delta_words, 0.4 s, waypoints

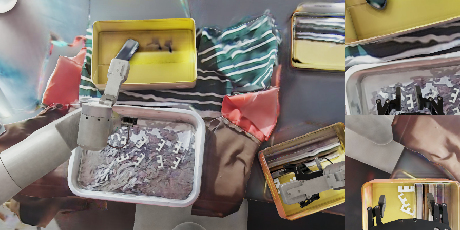R 303 898 4, -38 91 -14, -34 0 94, 69. L -138 913 183, 5 96 26, 99 -1 -17, 24. Camera 1000, 0 98 21, 100 0 0

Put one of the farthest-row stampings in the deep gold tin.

R right 0 tipaway 0 open 1 L right 1 down 35 near 66 tipnear 4 ccw 6 tipleft 1 close 1
